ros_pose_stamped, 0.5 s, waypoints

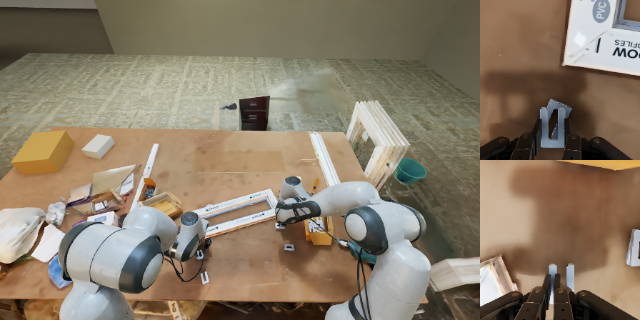R 515 -220 35, -9 1 -100, -100 2 9, 8. L 364 216 27, -1 0 -100, 42 -91 0, 29. Camera -49 50 1151, 69 -4 -73, -3 -100 2
right_pose: {position: {x: 0.5154, y: -0.2197, z: 0.0355}, orientation: {x: 0.699, y: -0.714, z: -0.034, w: 0.029}}
right_gripper: {position: 0.0080}
left_pose: {position: {x: 0.3642, y: 0.2162, z: 0.0269}, orientation: {x: 0.977, y: 0.213, z: -0.005, w: 0.001}}
left_gripper: {position: 0.0290}

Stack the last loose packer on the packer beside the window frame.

right_pose: {position: {x: 0.5179, y: -0.2163, z: 0.0191}, orientation: {x: 0.699, y: -0.714, z: -0.031, w: 0.029}}
right_gripper: {position: 0.0005}
left_pose: {position: {x: 0.3662, y: 0.2169, z: 0.0205}, orientation: {x: 0.977, y: 0.212, z: -0.003, w: 0.000}}
left_gripper: {position: 0.0001}
